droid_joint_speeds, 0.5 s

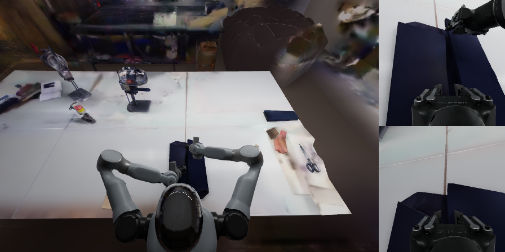R joints -152 -63 92 93 144 1 40, 624 -28 65, 59 22 -77, 2 -96 -26, 27. L joints 153 55 -86 -127 -133 -25 -55, 436 8 66, 61 -26 -75, -10 -96 25, 28. Camera -82 -27 1207, 63 -1 -77, -2 -100 0

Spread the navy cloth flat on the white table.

[0.01, -0.05, -0.07, -0.04, 0.03, 0.04, -0.06, 0.73, -0.02, 0.05, 0.07, 0.04, -0.03, -0.05, 0.06, 0.73]
